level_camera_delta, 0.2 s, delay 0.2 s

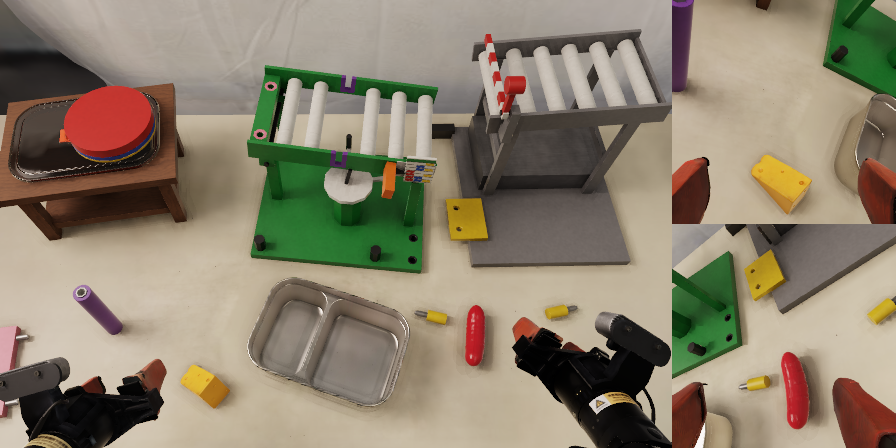R 261 671 231, -11 61 79, 83 49 -26, 71. L -254 679 186, 16 64 75, 92 -38 13, 80. Camera 849, 0 86 51, 100 0 0

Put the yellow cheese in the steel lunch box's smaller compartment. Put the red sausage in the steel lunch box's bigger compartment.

R472561539438469486488 L543535512439464492484
